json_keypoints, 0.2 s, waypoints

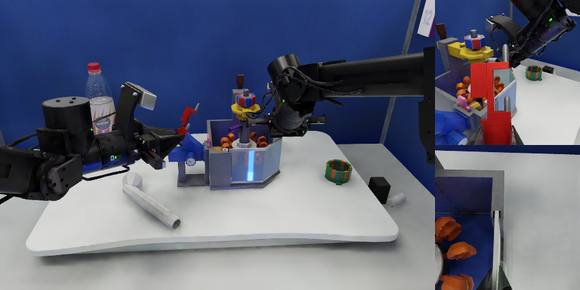R 500 -166 102, 70 0 -72, -1 -100 0, 3. L 340 68 186, 55 -83 -9, -83 -55 0, 22. Camera -209 29 465, 88 -6 -48, -7 -100 0
{"right": {"points": [416.8, -165.8, 188.5, 500.4, -154.5, 102.4, 500.2, -177.5, 102.3]}, "left": {"points": [274.2, 167.8, 196.2, 322.5, 56.4, 185.7, 357.5, 79.5, 185.6]}}

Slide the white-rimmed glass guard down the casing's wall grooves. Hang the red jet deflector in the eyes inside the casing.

{"right": {"points": [416.9, -165.3, 182.4, 499.7, -156.2, 95.5, 499.5, -176.2, 95.5]}, "left": {"points": [274.2, 167.7, 196.3, 331.7, 62.4, 185.7, 348.4, 73.4, 185.7]}}
